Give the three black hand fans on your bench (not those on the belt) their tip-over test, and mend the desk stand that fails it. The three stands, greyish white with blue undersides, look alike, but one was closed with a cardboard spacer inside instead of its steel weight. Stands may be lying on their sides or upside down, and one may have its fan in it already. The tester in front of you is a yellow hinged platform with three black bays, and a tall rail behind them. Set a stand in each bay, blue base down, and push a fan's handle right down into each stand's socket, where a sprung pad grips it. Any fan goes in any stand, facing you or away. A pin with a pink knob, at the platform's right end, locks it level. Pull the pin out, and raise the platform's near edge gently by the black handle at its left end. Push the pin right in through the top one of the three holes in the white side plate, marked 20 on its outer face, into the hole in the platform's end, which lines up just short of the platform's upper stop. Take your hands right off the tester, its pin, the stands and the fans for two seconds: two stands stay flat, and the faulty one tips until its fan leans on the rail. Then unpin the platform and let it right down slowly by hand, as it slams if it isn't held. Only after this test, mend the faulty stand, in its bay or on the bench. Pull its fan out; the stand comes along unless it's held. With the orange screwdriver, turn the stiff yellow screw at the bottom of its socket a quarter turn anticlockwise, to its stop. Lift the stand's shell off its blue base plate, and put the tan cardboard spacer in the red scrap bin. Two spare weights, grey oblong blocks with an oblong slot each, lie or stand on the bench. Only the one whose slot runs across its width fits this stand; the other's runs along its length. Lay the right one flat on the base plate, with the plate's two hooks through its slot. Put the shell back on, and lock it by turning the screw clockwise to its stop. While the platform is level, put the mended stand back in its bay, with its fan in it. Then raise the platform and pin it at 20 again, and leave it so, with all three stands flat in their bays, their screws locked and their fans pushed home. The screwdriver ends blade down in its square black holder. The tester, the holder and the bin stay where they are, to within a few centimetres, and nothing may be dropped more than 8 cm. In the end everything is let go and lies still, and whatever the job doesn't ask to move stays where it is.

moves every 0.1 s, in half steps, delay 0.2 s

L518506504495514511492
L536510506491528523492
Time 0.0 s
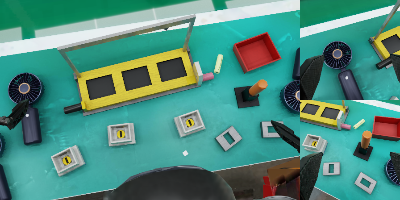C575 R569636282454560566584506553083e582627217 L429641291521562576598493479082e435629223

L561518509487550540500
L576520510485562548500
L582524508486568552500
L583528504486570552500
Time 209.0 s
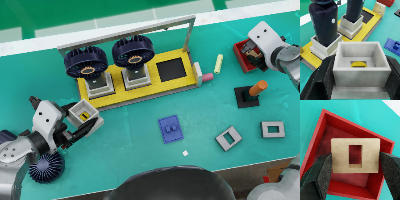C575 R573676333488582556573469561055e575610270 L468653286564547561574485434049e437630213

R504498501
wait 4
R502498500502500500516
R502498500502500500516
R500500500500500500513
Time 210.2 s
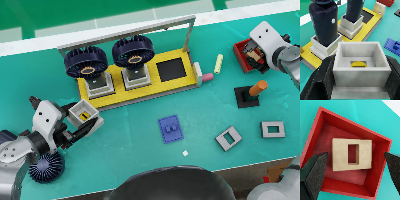C575 R574676333489582556573469560069e575610270 L468653286564547561574485434049e437630213

R499482496
R498462489
R495450487
R496452483
R465448472488474499500
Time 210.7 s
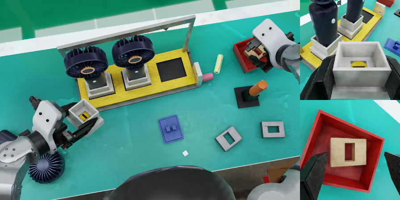C575 R574671332489582557574468560069e577606269 L468653286564547561574485434049e437630213

R437440460480450500500
R406454426472426496500
R392476394471416494500
R403504362473408492500
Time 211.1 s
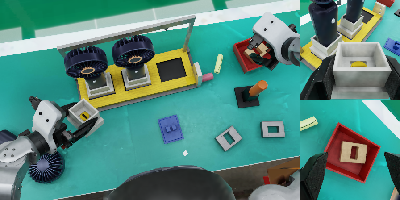C575 R568660328479585549562473574069e580598266 L468653286564547561574485434049e437630213

R421524346475404492500
R450540337477402493500
R471546334479400491500e521506462
R493550347481404492500e517510469
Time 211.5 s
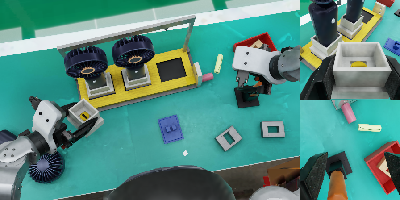C575 R554660306465592520515485598069e583594260 L468653286564547561574485434049e437630213

R496540370489404495500
R494528417496420499500
R500526436495438497500
R498518463494464499500
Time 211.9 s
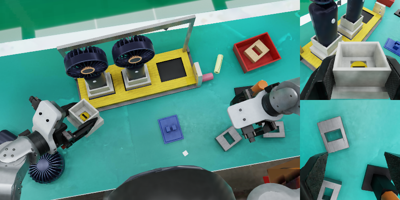C575 R553668281467594490462496592069e585595255 L468653286564547561574485434049e437630213

R497510477496482501500
R497504487496494501500
R496502489
R496502491
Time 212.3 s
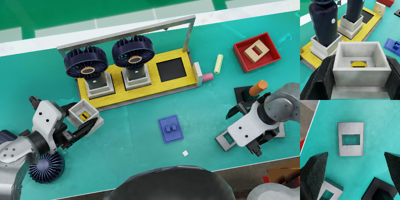C575 R554671276471594483443498582069e585596256 L468653286564547561574485434049e437630213

R496502491
R494502490
R494502490
R494502490
R495502493
R495502493
R494502490
R494502490
R491520486498498502495
R488538481498498502495
R486552481
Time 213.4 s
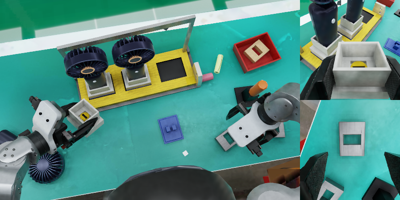C575 R554671275472594482443498582069e585596257 L468653286564547561574485434049e437630213

R485556482
R490544488
R492532488
R496516491
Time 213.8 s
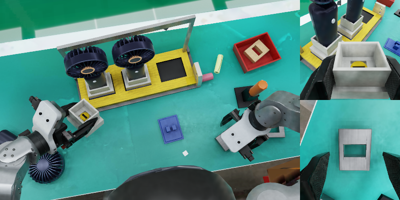C575 R552679273472594481442499581065e584600259 L468653286564547561574485434049e437630213

R496508489
R496504489
R496502489
R494502489
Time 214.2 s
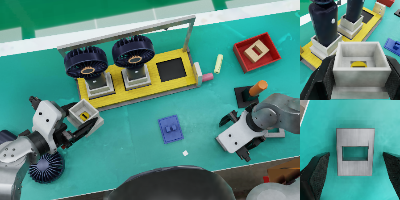C575 R552682274472594482442498582065e583602261 L468653286564547561574485434049e437630213

R494502489
R494502489
R495502487
R495502487
R494502489
R495502487
R494502489
R495502487
R495502487496500501460
R494502489496500501460
R494502489496500501460
R494502489495500503460
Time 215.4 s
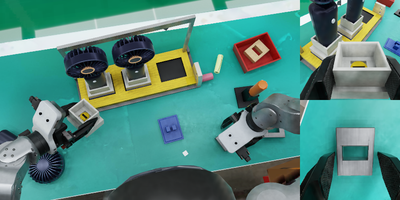C575 R552682274473595482442499582047e583602261 L468653286564547561574485434049e437630213

R494502489497500503460
R494502489497498503460
R492496488
R492492490
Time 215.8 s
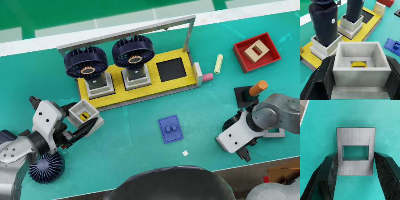C575 R552682274473595482442499582042e583602261 L468653286564547561574485434049e437630213

R492478490
R492466492
R490460492
R486458491497500505490
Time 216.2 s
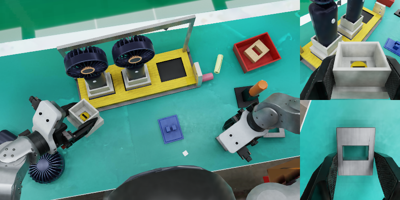C575 R552680274473595482442499581042e584601260 L468653286564547561574485434049e437630213

R471470494503474507490
R455480498509450506490
R423486504519422508490
R408486509523412507490
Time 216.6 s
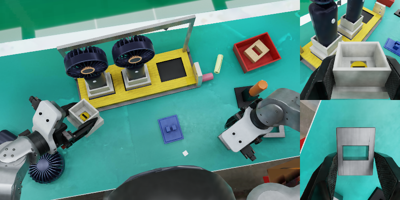C575 R550674274474595482437497578042e584598259 L468653286564547561574485434049e437630213

R391484511525408509490
R387482512527408508490e450540561
R392480509529410506490e443538555
R395478514533412507490
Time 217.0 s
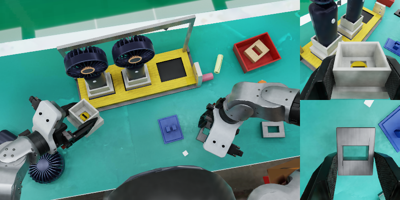C575 R535672277479596482407487535042e578602268 L468653286564547561574485434049e437630213

R421478513534422505490
R443482508528432504490
R471496502516458503490
R482510496505480503490
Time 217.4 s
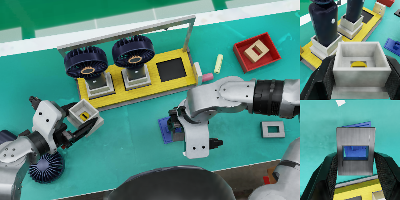C575 R519670279484598491403482483042e568607277 L468653286564547561574485434049e437630213

R493514494502494502490
R492512492
R492508492
R490508492
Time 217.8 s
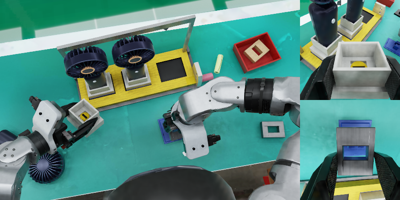C575 R517671280485599494406484470042e565608278 L468653286564547561574485434049e437630213

R490504492
R490500492
R492498492
R492498490
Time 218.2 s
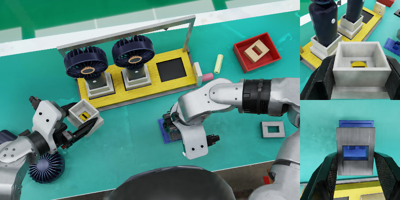C575 R517673280485599495406485470042e564609278 L468653286564547561574485434049e437630213

R492498490
R492496490
R490496490
R490496490
R492496490
R492496490
R492496490
R490496492
R492496492
R492496492
R492496492
R486498489496494507490
R483502486496490509490
R483506486496490507490
R486510489497494505490
R490506490497496503490
